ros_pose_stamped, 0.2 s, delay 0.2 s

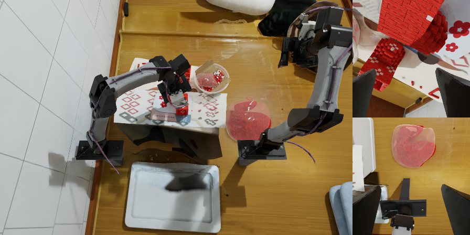R 271 -445 304, 46 1 -89, -1 -100 -2, 87. L 276 27 121, 6 -25 -97, -37 89 -25, 86. Camera -240 6 991, 38 2 -92, 0 -100 -2
right_pose: {position: {x: 0.2713, y: -0.4454, z: 0.3041}, orientation: {x: -0.971, y: 0.008, z: -0.239, w: 0.006}}
right_gripper: {position: 0.0870}
left_pose: {position: {x: 0.2761, y: 0.0268, z: 0.1212}, orientation: {x: -0.190, y: 0.973, z: -0.130, w: 0.007}}
left_gripper: {position: 0.0858}

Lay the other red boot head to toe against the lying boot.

right_pose: {position: {x: 0.2714, y: -0.4454, z: 0.3042}, orientation: {x: -0.971, y: 0.008, z: -0.240, w: 0.006}}
left_pose: {position: {x: 0.3055, y: 0.0405, z: 0.1241}, orientation: {x: -0.277, y: 0.920, z: -0.238, w: -0.141}}
left_gripper: {position: 0.0866}
